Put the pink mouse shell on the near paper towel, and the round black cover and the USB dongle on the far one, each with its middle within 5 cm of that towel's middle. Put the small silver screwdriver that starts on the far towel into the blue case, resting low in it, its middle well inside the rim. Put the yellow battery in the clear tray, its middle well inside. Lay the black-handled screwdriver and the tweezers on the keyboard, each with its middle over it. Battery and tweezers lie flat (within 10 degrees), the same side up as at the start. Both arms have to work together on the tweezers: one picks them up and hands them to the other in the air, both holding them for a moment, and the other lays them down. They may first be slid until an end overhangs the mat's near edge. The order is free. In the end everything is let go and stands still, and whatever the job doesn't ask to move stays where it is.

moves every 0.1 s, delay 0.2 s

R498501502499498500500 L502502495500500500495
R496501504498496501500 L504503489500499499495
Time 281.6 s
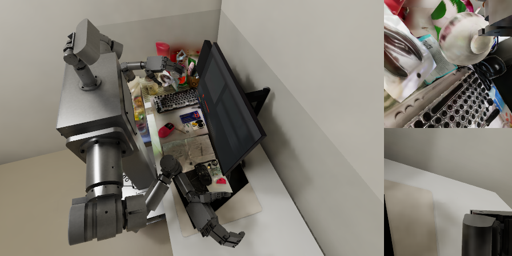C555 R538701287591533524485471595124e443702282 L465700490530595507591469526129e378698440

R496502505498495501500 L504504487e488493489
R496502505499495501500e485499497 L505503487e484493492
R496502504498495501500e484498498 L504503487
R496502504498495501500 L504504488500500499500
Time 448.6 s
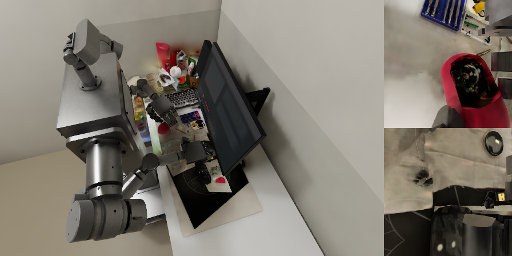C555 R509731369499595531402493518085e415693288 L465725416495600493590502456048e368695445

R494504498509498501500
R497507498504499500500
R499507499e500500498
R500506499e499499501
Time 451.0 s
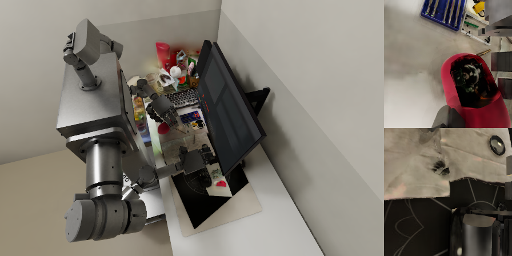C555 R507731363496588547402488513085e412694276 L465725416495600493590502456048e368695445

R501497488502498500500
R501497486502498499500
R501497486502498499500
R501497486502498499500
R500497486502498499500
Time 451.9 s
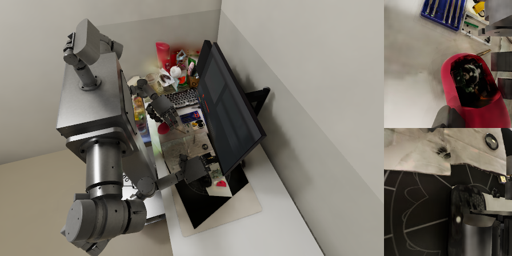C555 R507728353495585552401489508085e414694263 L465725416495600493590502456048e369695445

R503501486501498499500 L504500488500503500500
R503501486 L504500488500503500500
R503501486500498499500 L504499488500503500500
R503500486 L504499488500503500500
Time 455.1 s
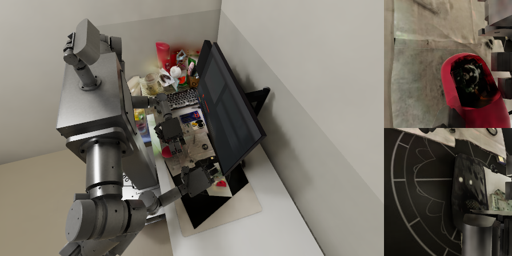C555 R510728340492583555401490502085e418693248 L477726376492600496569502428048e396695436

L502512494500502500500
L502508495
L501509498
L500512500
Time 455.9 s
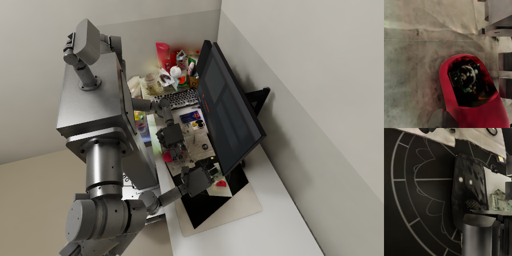C555 R510728340492583555401490502085e418693248 L478734372493600496566502425066e399695435

hold
hold
L500494500500500500517
L500488500500500500517
L500486500500500500507
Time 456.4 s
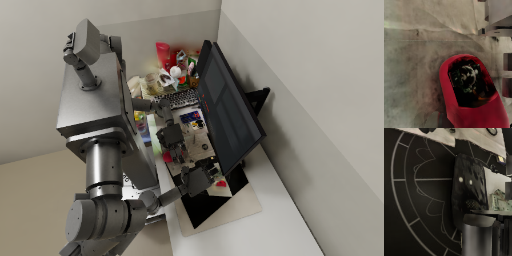C555 R510728340492583555401490502085e418693248 L478734372493600496566502425072e399695435

L500492500
L500492500
L500488500
L500486500
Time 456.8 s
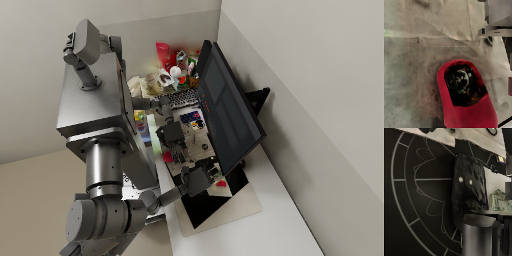C555 R510728340492583555401490502085e418693248 L478729373492600497567502425087e399695435

L500486500
L500486500
L500490500
L504495504500497501511
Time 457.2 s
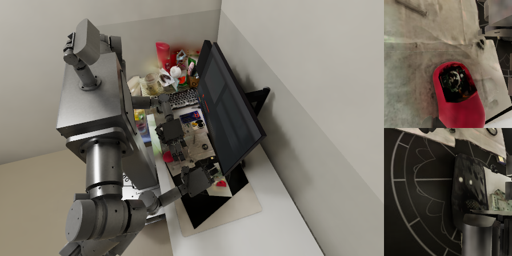C555 R510728340492583555401490502085e418693248 L478724373492600496567502425087e399695435

L507498509500494502511
L508499511500494502505
L509499511500494502500
L507499509500494502500
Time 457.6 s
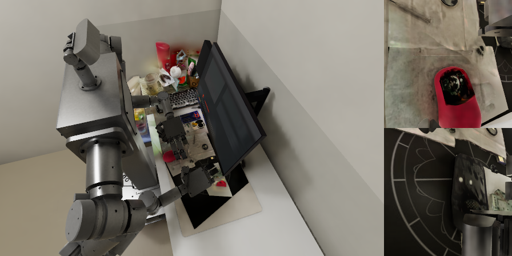C555 R510728340492583555401490502085e418693248 L480721375491599496570504429096e399695434

L507499509501494502500
L508499510501494502500
L509499511500493502500
L509499511500493502500
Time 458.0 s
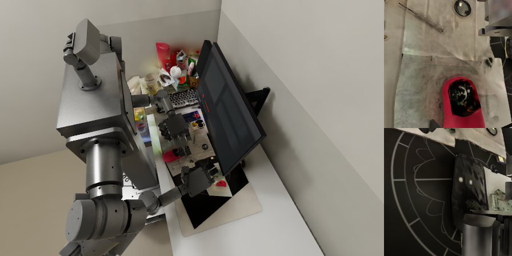C555 R510728340492583555401490502085e418693248 L483721379488599496576506435096e398694433

L507500509500495502500
L507500510500494502500
L508501511500493502500
L508501511500492502500
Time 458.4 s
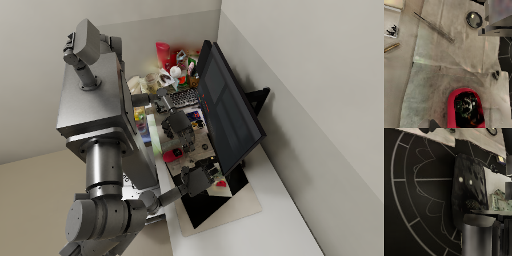C555 R510728340492583555401490502085e418693248 L487720383485599494582509443096e398694432

L508501511500492502500
L505501507500496502500
L504502506500495502500
L505505508500492502500
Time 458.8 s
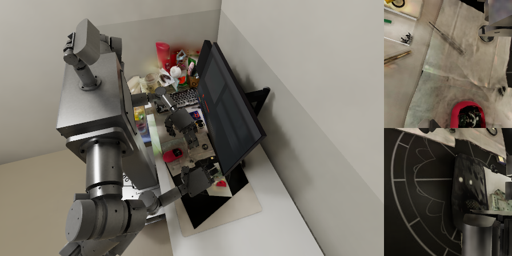C555 R510728340492583555401490502085e418693248 L490721388483598493587512452096e396693430

L506505509499492501500
L505505509499493501500
L503506507499493501500
L502506505499494501500
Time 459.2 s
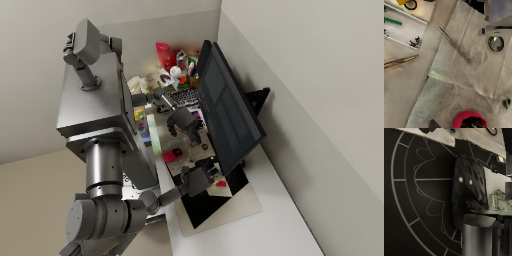C555 R510728340492583555401490502085e418693248 L492722391482598491590513460097e395693429

L502506504499494501500
L502506503499495501500
L501505503499496501500
L502504503499496501500
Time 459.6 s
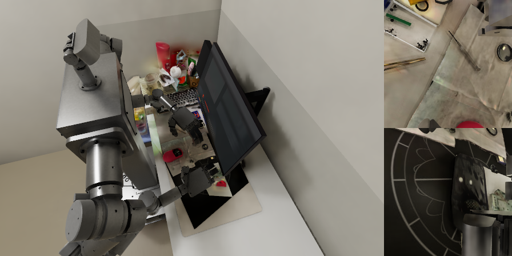C555 R510728340492583555401490502085e419693248 L493725393482598488594514469097e392691426

Re504500496 L501503502499497501500
Re504500496 L501503502499497500500
L501503502499497500500
L500504502499497501500
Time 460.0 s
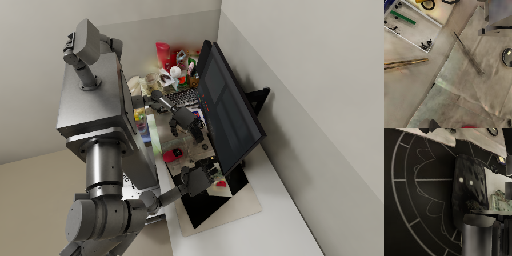C555 R510728340492583555401490501085e419693247 L494726394481597486595515473097e391691425

L500503502500497500500
L501503501
L501502501499498500500
L500502501
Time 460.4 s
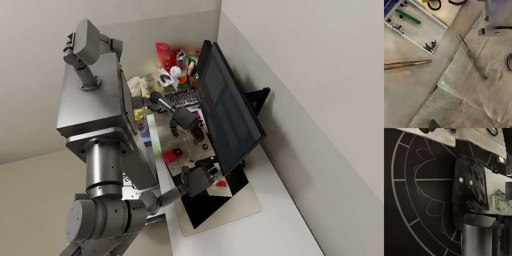C555 R510728340492583555401490501085e419693247 L494728396482597484596515478097e389690424

L500502501500498501500
L501502501
L501502501500498500500
L500502501
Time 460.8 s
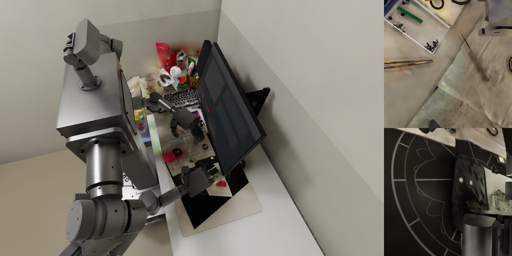C555 R510728340492583555401490501085e419693247 L495729396482597483597515480097e389689423

L500502501499499500500
L501502501499498500500
L500502501
L500502501500498501500
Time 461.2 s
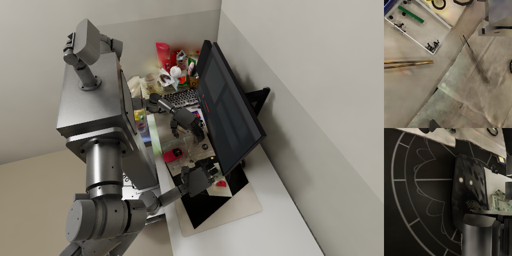C555 R510728340492583555401490501085e419693247 L495729396482597482597515483097e388689423

L501502501
hold
hold
hold
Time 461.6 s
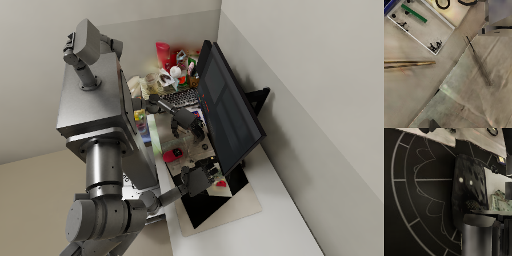C555 R510728340492583555401490501085e419693247 L495730397482597482598515485097e388688422

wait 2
R501501506497502499500 L500503500
R503503511494503499500 L500506500
R503502514495503500500 L500507500
R503501515495503501500 L500507500
R503502514495503500500 L500507500
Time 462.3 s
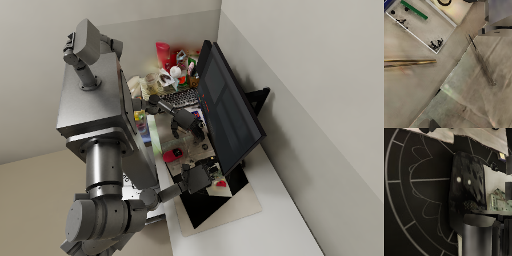C555 R511729342495587550400492504085e417693252 L495732397482597481598516485097e388689422

R502500511498502500500 L500505500
R502501510496502500500 L500503500
R503502512495503500500 L500502500
R503502514495503500500 L500502500
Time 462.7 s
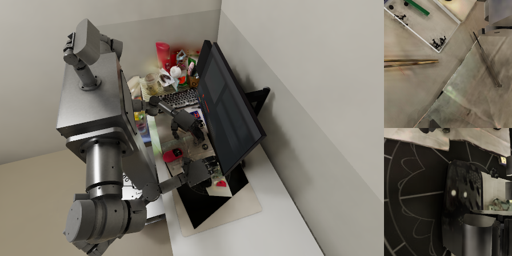C555 R512730348497591542401492509085e415695263 L495734397482597481598516485097e388689423

R503502514494503500500 L500502500
R503502513495503500500
R502501510497502500500 L500501500
R502502508497502500500 L500502500
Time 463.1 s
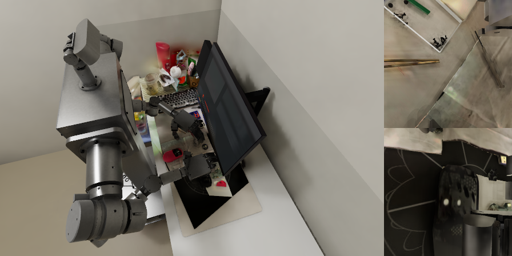C555 R513731353499594534401494514085e415695272 L495735397482596481598516485097e388689423

R502503508497502500500 L500502500
R502502508497502500500 L500502500
R502502508497501500500 L500502500
R501502507497501500500
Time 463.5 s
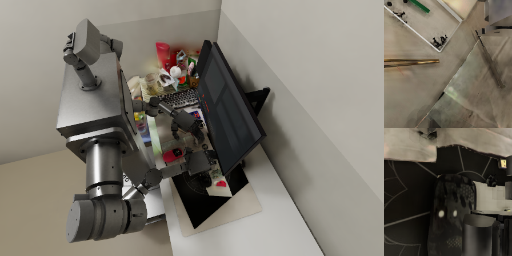C555 R514732357500596530402494517085e415695278 L495736396482596481598515485097e388689423

R501502506498501500500 L500502501
R501502505498501499500
R501502504
R501502503
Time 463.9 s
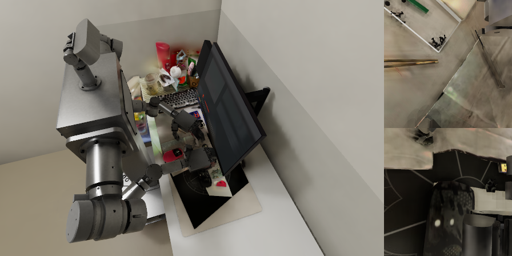C555 R514733360500597526402496518085e416695282 L496736396482596481598515485096e388689423

R500503503
R499503502
R499503501
R500502501
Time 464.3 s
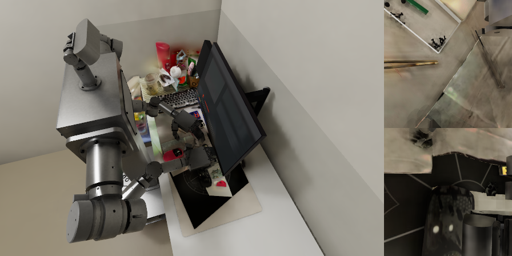C555 R514734361501597525402496518085e417695283 L496736397482596481598515485097e388689423

R500502502
R500502502
R500502501
R500501501
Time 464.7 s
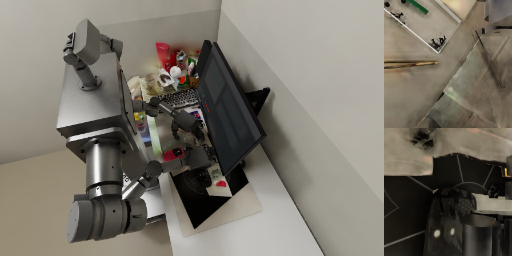C555 R514735362501597525402496518085e417695284 L496736397482596481598515485097e388689423

R499500502
R499501502
R500501502
hold
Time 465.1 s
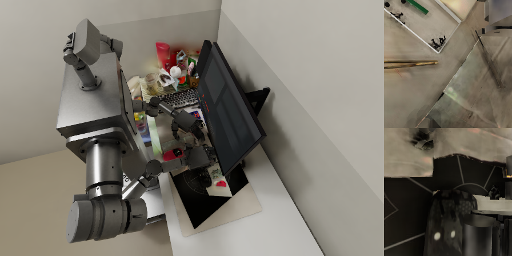C555 R514736362501597524402496519085e417695284 L496736397482597481598515485097e388689423

R499500501
R499500502
R499500502
R499500502
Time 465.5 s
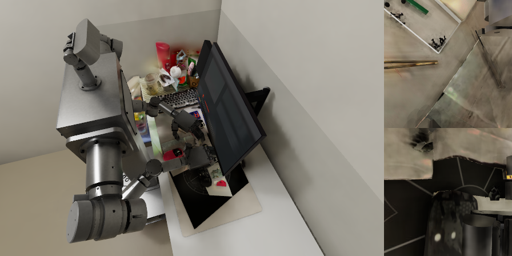C555 R514736363501597524402497519085e418695284 L496736397482597481598515485097e388689423

hold
Re498498504
Re498498504
hold
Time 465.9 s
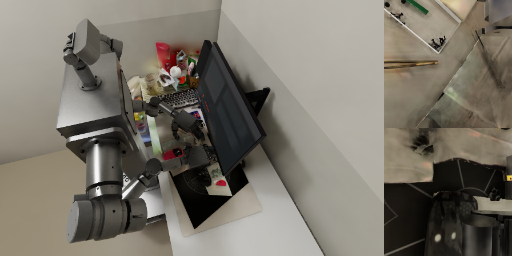C555 R514736364501597524402497519085e418695285 L496736397482597481598515485097e388689423

hold
hold
R500500502
R499500503
R500498502
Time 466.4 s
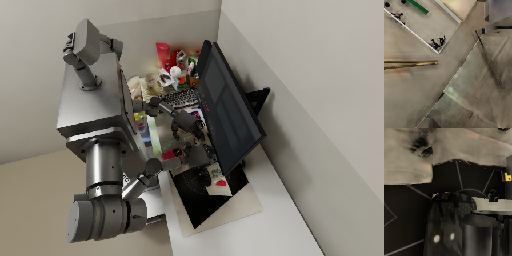C555 R514735364501597525402497519085e417695286 L496736397482597481598515485097e388689423

R500497502
R499497502
R499496502
R499496503
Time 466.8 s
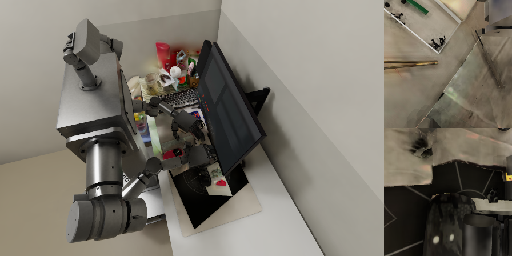C555 R514735364502597524402497519085e417694286 L496736397482597481598515485097e388689423

R499497504
R499498503
hold
hold
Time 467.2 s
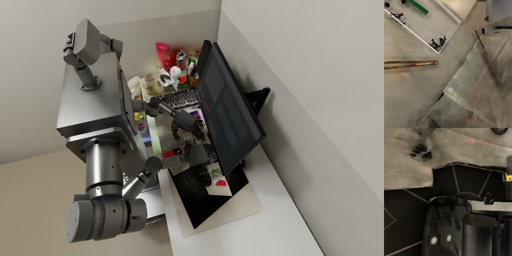C555 R514734365502597524402497519085e417694287 L496736397482597481598515485097e388689423

hold
R501502498
R501504497
R501505496
R501503497
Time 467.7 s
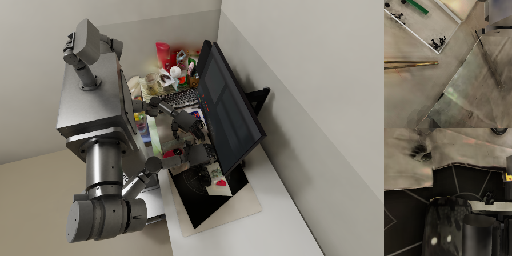C555 R514734365501597524402496520085e417694287 L496736397482597481598515485097e388689423

R501501497
R501500496
R501500496
R501500496
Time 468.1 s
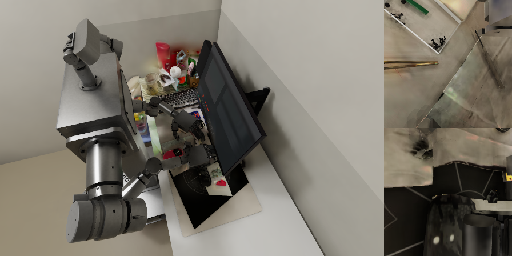C555 R514735364501597525402496519085e417694286 L496736397482597481598515485097e388689423

R501500497
R501500497
R501501497
R500501498
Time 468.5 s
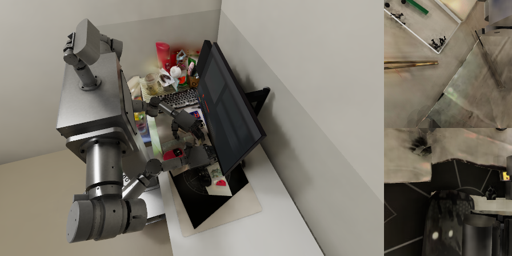C555 R514735363501597526402496519085e417694285 L496736397482597481598515485097e388689423

R500500499
R500500501
R500500502
R500500502
R499500502
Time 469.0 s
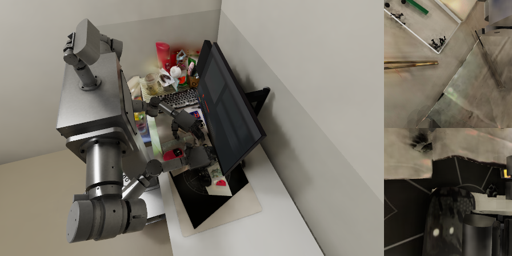C555 R514735362501597525402496519085e417695285 L496736397482597481598515485097e388689423

R499500502
R500500502
R500500502
R499500502
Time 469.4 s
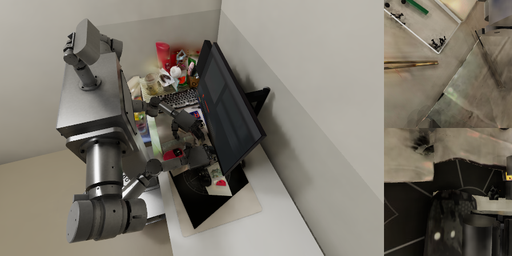C555 R514735363501597525402496519085e417694285 L496736397482597481598515485097e388689423

hold
hold
hold
hold
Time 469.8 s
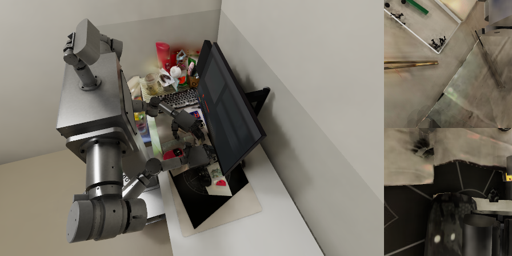C555 R513735364501597524402496519085e417694286 L496736397482597481598515485097e388689423

R501499498
R501498497
R501498497
R500499500
R499500502
R500500503
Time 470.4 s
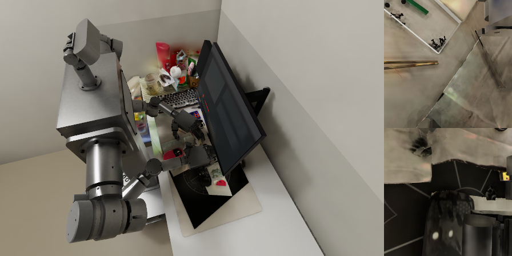C555 R514734363501597525402496519085e416694286 L496736397482597481598515485097e388689423

R500500502
R499500502
R499499502
R500498502
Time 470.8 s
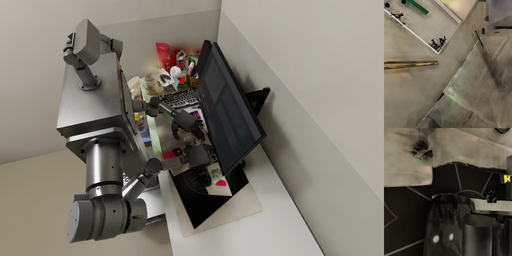C555 R513735364501597525402496519085e416694286 L496736397482597481598515485097e388689423

R500498501
R500497501
R499497502
R499497502
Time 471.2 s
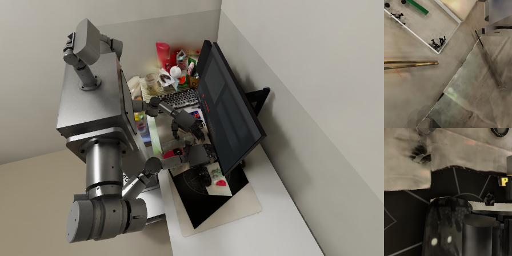C555 R513734365501597525402496519085e416694287 L496736397482597481598515485097e388689423

hold
hold
hold
hold
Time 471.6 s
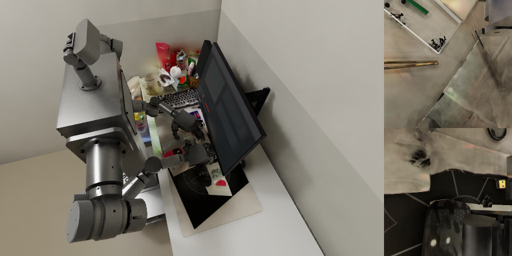C555 R513733366501597525402496519085e416694288 L496736397482597481598515485097e388689423

R501501496497500500500
R501501492494500499500
R501501492495500499500
R500501495497500499500
R500503498
R501506498
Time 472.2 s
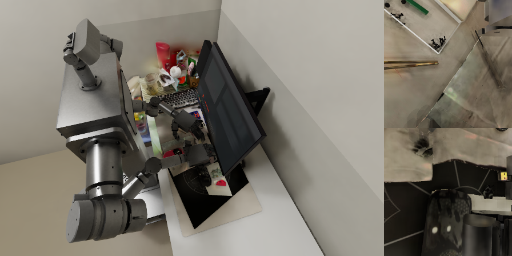C555 R513733363502598518402499519085e415693288 L496736397482597481598515485097e388689423

R501506498
R500503498
R499501502
R499501504
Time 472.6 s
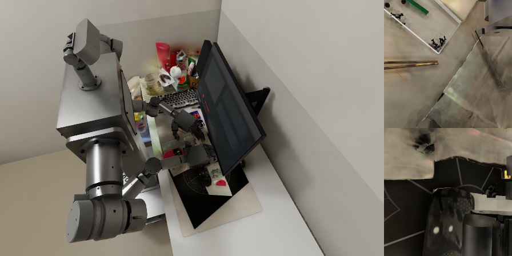C555 R513734363503598518402499519085e416694287 L496736397482597481598515485097e388689423

R499501504
R499500503
R500500503
R500500503
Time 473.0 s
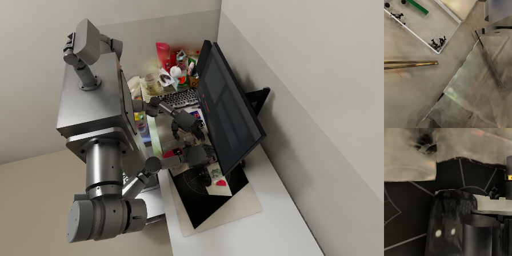C555 R513736363503598517402499519085e416694287 L496736397482597481598515485097e388689423

R499500503
R499500503
hold
hold
